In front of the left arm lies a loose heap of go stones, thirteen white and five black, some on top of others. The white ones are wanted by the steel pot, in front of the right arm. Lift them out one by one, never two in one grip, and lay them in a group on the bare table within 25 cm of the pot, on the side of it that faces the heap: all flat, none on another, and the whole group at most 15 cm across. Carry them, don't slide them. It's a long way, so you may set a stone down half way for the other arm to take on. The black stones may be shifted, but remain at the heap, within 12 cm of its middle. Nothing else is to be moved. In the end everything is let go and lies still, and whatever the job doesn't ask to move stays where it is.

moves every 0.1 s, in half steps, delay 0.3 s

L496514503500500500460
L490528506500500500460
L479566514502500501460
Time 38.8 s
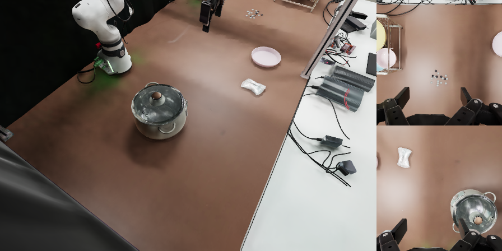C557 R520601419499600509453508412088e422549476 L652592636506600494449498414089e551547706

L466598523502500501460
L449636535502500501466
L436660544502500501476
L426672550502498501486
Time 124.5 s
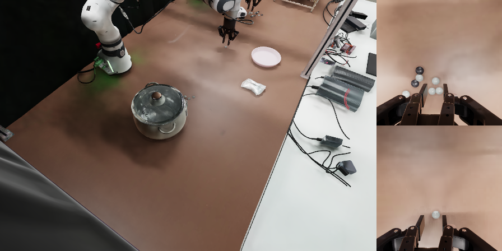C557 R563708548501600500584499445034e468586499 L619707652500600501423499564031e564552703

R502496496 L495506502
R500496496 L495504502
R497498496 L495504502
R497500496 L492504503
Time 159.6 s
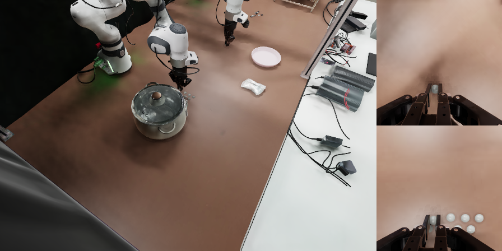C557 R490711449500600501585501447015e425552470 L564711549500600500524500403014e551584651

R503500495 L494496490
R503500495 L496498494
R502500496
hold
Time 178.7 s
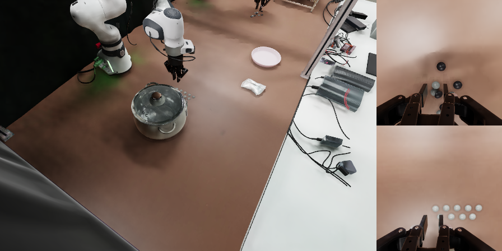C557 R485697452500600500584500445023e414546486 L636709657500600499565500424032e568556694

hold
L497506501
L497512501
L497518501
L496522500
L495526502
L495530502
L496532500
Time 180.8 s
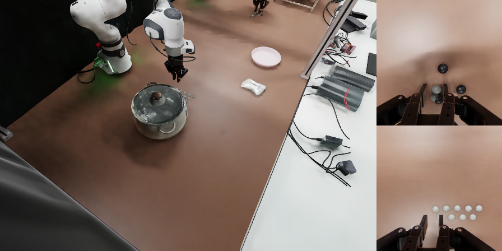C557 R485697452500600500584500445023e414546486 L636714657500600500565500424032e570559692

hold
hold
hold
hold
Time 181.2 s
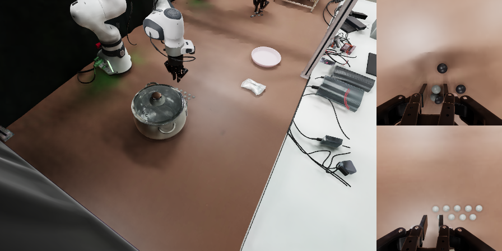C557 R485697452500600500584500445023e414546486 L636714657500600499565499424032e571559692

hold
hold
hold
L498500499502500501469
L500500500502500501469
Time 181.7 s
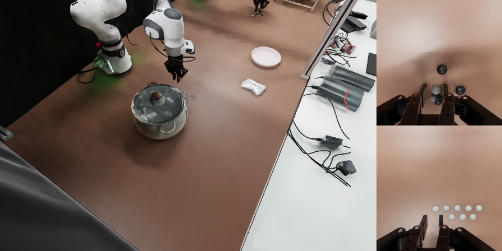C557 R485697452500600500584500445023e414546486 L636714657500600499565499424032e571559692

L500500500502500501472
L497498501502500501482
L497484501502500501487
L494470504502500501488
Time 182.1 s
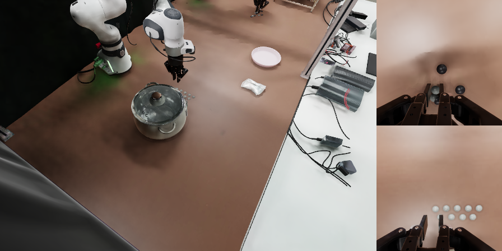C557 R485697452500600500584500445023e414546486 L636714657500600499565499424016e571559692

L486446493502502501490
L478426482
L454412448502508501500
L434406422503512499500
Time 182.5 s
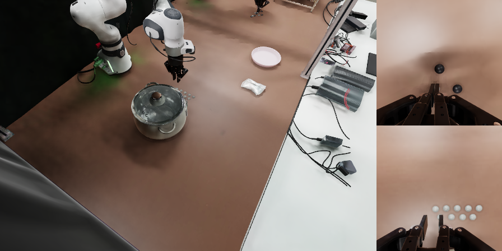C557 R485697452500600500584500445023e414546486 L637712656500600499565499424002e570558693

L412420391503516499500
L396438372505518498500
L389462364505520498500
L392480363505520498500
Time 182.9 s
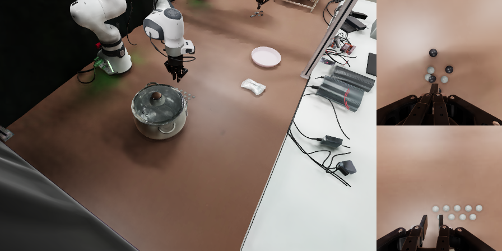C557 R485697452500600500584500445023e414546486 L632702647500600498561499420001e563554694

L398490364505520498500
L404496365505520498500
L411502361505518498500
L414506359505518498500
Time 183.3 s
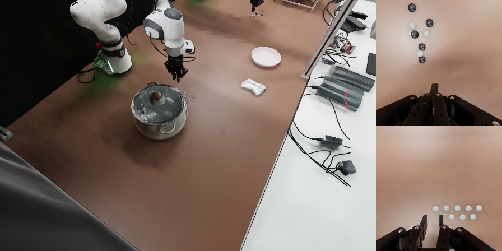C557 R485697452500600500584500445023e414546486 L615696625499600498551498414001e556552691

L416508355505518498500
L417510353506520496500
L416510351506520496500
L417510349506520496500
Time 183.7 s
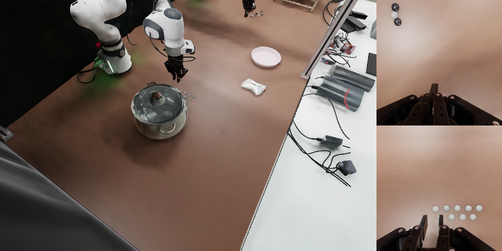C557 R485697452500600500584500445023e414546486 L599694603499600497540498408001e554555684

L418512347504518496500
L419512345504518496500
L424524352505518494500
L430536358505516494500
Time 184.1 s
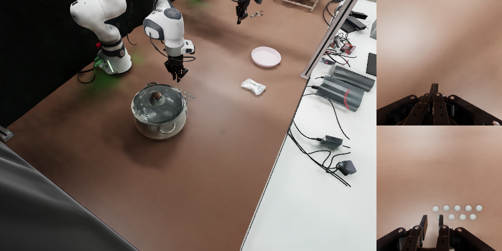C557 R485697452500600500584500445023e414546486 L581694577498600498527498404001e552562673

L446552377505514494500
L457562394505512494500
L477566421504506493500
L488564443504504493500
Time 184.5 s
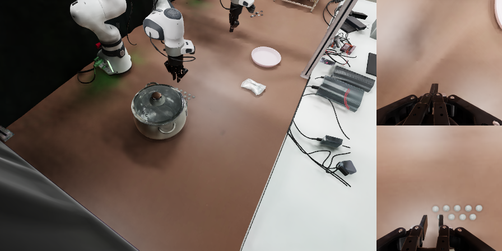C557 R485697452500600500584500445023e414546486 L568696559497600498518499402001e551570663

L500556464504500493500
L508546479504500493500
L511532487504498493500
L512522490502498492500
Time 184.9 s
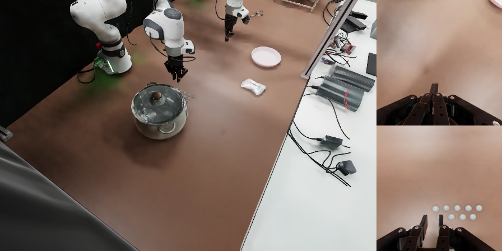C557 R485697452500600500584500445023e414546486 L562705549497600499513499401001e550580653

L511512492502498492500
L510506494502498492500
L510504494502498492500
L511502496502498492500
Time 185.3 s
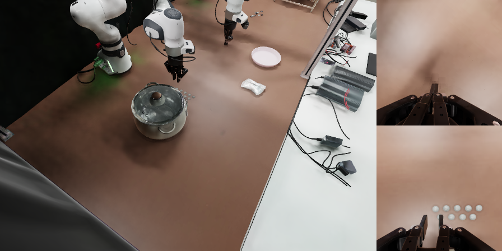C557 R485697452500600500584500445023e414546486 L562710547496600499513500401001e551585651

L510504498502498492500
L510504498502498492500
L507504499502500492500
L505504498
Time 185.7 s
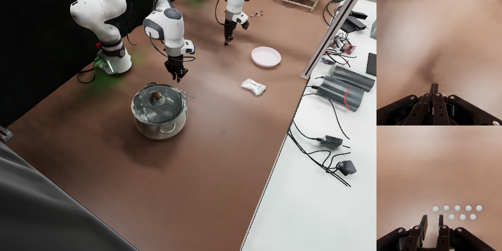C557 R485697452500600500584500445023e414546486 L562710547497600499513500401001e551585651

hold
hold
hold
hold
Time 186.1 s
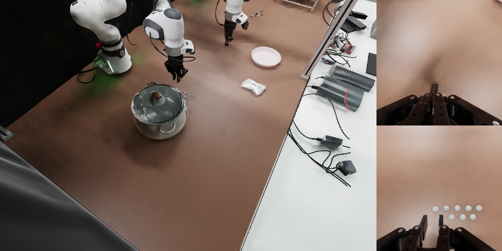C557 R485697452500600500584500445023e414546486 L563710546500600500513500401001e550586650

hold
hold
hold
hold
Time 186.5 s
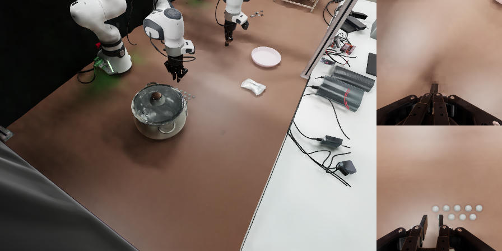C557 R485697452500600500584500445023e414546486 L563710546501600500513500401001e550586650

L497482501
L497466501
L504442513499498502500
L513420527
L533416564499492502500
L552422602501486503500
L571446643501482503535
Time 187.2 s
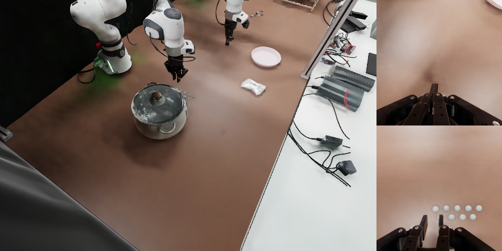C557 R485697452500600500584500445023e414546486 L564706545501600500514500401001e550583652

L582466671500478504535
L583482683497476505532
L581488686496476507522
L577488686495478506513
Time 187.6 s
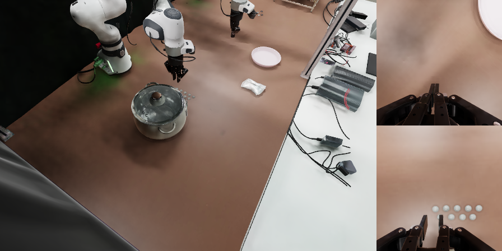C557 R485697452500600500584500445023e414546486 L576698558503600502521501402013e552574659

L575486681493478505500
L572484677492480503500
L571484674492480503500
L570484672492480503500
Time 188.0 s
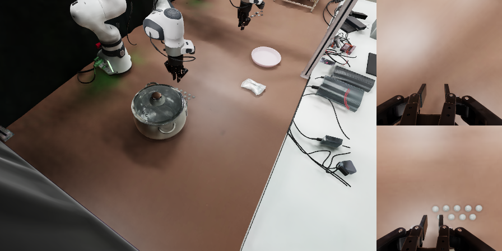C557 R485697452500600500584500445023e414546486 L591698580502600503532503405036e555565670

L571486670492480503500
L573486666492480503500
L574486665490480502500
L572488664491480500500
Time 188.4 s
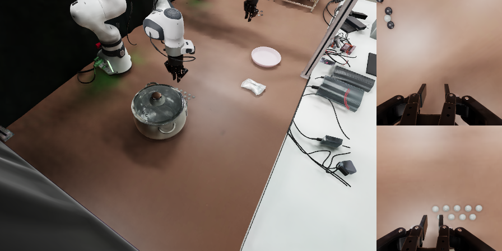C557 R485697452500600500584500445023e414546486 L606698604501600504543503410036e557558681

L568488664491480500500
L560498653491480500500
L554506643491482500500
L540520621491484500500
